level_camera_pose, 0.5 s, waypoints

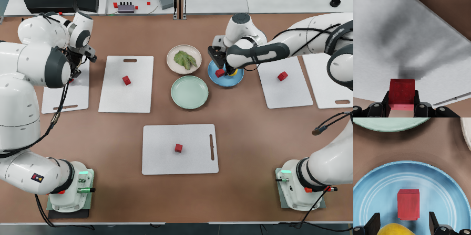R 246 983 654, -1 100 0, -46 0 89, 67. L -599 989 611, -50 72 -48, 69 -1 -73, 32. Camera 1038, -1 93 36, 100 1 0
R562746413499600500454500589067 L350747403450572452569499427032

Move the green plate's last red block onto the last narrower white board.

R561746414500600500454500589068 L345746403444567451566500425000
